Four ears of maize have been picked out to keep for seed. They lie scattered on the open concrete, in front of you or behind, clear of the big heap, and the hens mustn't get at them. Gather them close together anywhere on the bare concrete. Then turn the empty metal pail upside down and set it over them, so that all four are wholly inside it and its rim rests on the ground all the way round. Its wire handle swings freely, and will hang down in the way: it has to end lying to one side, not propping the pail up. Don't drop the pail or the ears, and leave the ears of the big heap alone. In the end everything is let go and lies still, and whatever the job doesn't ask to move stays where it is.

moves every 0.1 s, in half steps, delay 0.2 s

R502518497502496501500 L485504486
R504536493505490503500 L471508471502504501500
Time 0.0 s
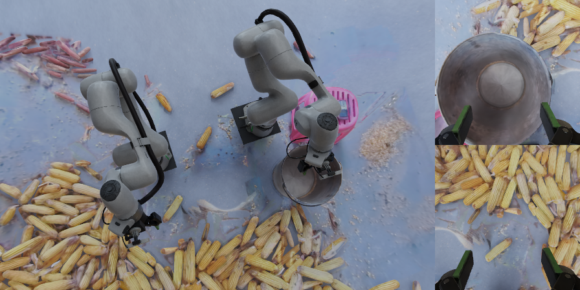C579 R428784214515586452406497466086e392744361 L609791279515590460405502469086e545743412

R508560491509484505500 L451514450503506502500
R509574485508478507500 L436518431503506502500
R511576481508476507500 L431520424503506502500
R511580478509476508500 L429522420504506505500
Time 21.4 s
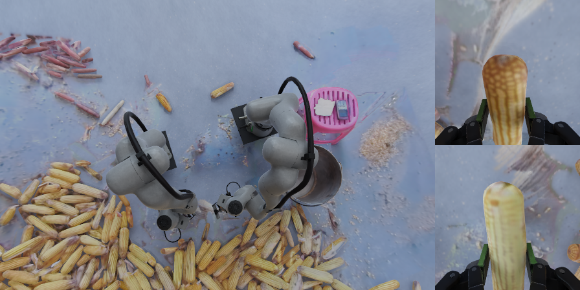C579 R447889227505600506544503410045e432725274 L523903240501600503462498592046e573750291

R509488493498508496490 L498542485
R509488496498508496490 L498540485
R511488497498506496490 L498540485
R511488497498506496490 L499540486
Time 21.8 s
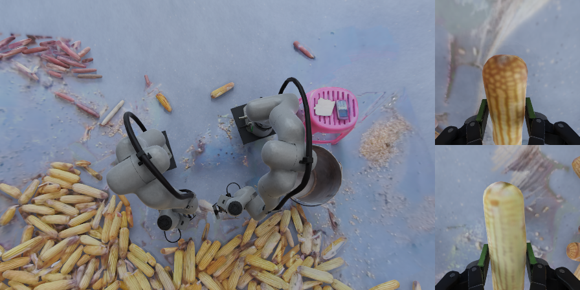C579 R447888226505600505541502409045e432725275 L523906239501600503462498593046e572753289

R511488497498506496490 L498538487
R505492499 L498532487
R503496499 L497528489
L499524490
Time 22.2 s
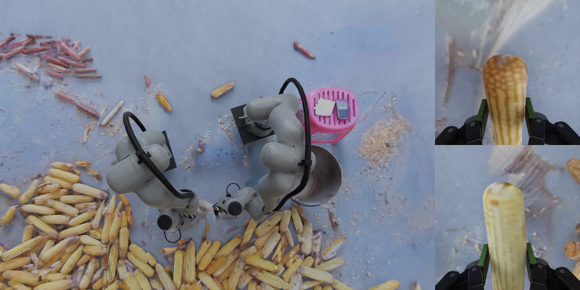C579 R449887226507600504539501408045e432725275 L523909239501600503462498593046e572754288

R498500503 L499520490
R497502505 L499520490
R497502505 L499520490
R498502503 L500518493
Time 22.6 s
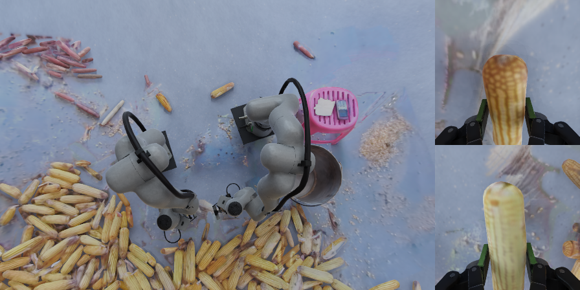C579 R449887225507600504538501408045e432724276 L523909238501600502462498592046e571756287

L499514495
L499508497
hold
hold
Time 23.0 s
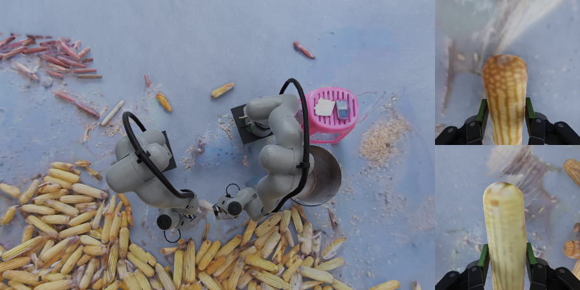C579 R449887226507600504538501408045e432724276 L523912237500600501461499592046e571757286

L501496498
L501496498
hold
hold
L501498503
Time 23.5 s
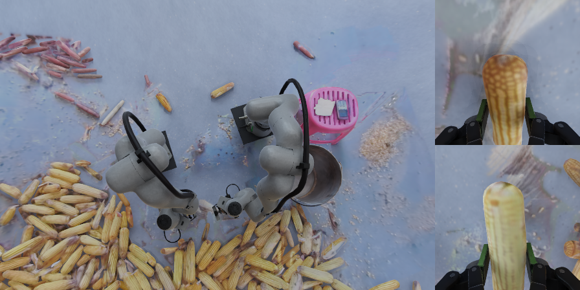C579 R449887226507600504539501408045e432724276 L523912237500600501461499592046e571757286

L501498503
L501498503
L501498503
L501498503
L501498503
L501498503
L501498503
L501498503
L501498503
L501498505500500500514
L500498507500500500512
L500498507500500500512
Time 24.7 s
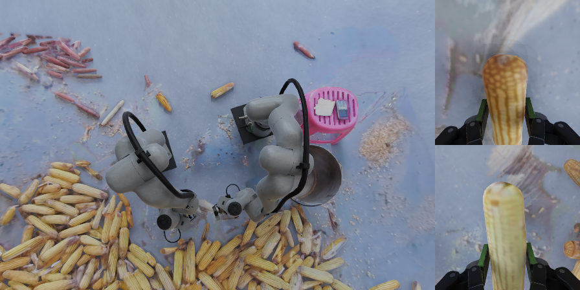C579 R449887226507600504539501408045e432724276 L523912237500600501461499592050e571757286

L500496504498500499505
L500476504
L500454504
L501426503500498500527
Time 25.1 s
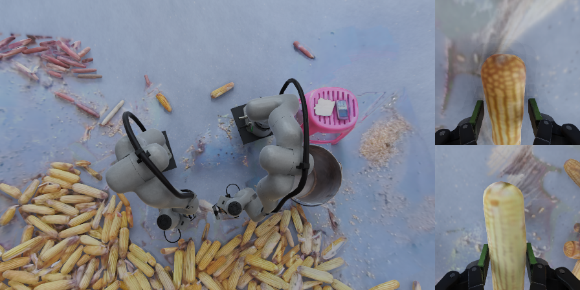C579 R449887226507600504539501408045e432724276 L522911237500600501462499592059e571755287

L502406504500498500527
L509398508503498499524
L511398525504498498514
L508400542504500498505
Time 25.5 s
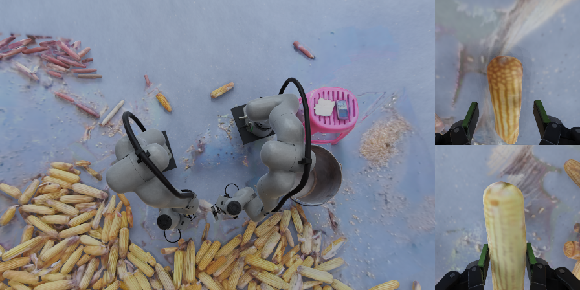C579 R449887226507600504539501408045e432724276 L520901236499600499461501592081e572750291

L502404555505500499500
L503428549507500497500
L500448563505500496500
L492466575
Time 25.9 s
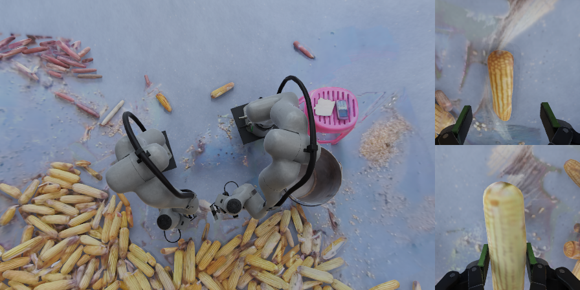C579 R449887226507600504539501408045e432724276 L519888240499600499459501591086e573741299

L482474592
L485480575
L481482575502496501500
L478486575501494503500
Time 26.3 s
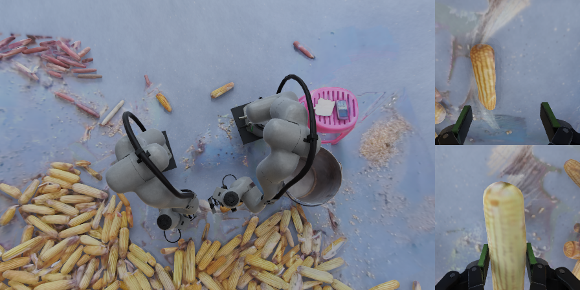C579 R449887226507600504539501408045e432724276 L516884252501600500461500592086e570734306

L472490586501494503500
L476492572502494501500
R505500503 L473490572
R513500505 L469490575
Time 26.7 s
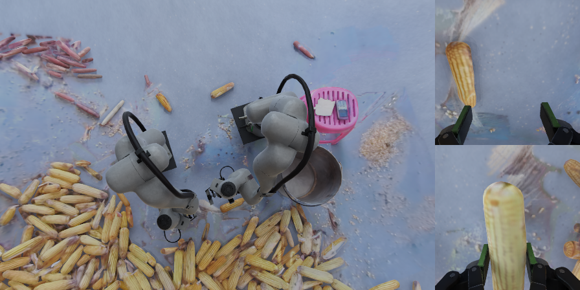C579 R449887226507600504539501408045e432724276 L513884263501600501460500592086e568731310

R521502508 L466490584
R519500507 L472490567e465476542
R527502509 L472490570497494501500e463476546
R537502513 L471488571497494501500
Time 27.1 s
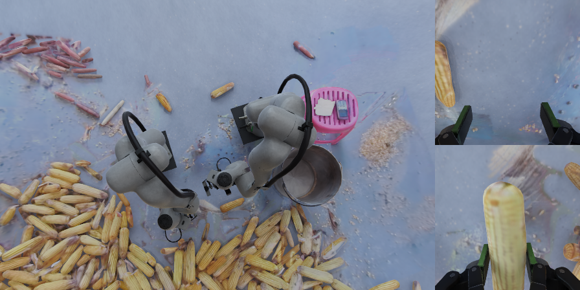C579 R450887227507600504540501408045e432724276 L509884274501600502460499591086e564729314

R545502515 L469490579497494501500
R540502510 L475490564
R545502511 L474490566
R551504512 L469490570
